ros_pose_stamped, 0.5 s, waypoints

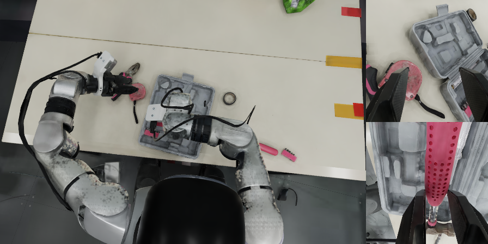R 229 39 66, -9 -1 -100, 100 -1 -9, 21. L 328 201 95, 33 -73 -60, -58 -66 48, 50. Camera 96 16 755, 21 2 -98, 14 -99 1
right_pose: {position: {x: 0.2290, y: 0.0388, z: 0.0658}, orientation: {x: -0.709, y: -0.704, z: 0.037, w: 0.027}}
right_gripper: {position: 0.0208}
left_pose: {position: {x: 0.3277, y: 0.2010, z: 0.0951}, orientation: {x: 0.868, y: -0.220, z: 0.278, w: 0.349}}
left_gripper: {position: 0.0504}

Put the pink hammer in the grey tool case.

right_pose: {position: {x: 0.2269, y: 0.0582, z: 0.0683}, orientation: {x: -0.733, y: -0.678, z: 0.032, w: 0.033}}
right_gripper: {position: 0.0000}
left_pose: {position: {x: 0.3331, y: 0.2024, z: 0.1007}, orientation: {x: 0.855, y: -0.198, z: 0.301, w: 0.374}}
left_gripper: {position: 0.0505}
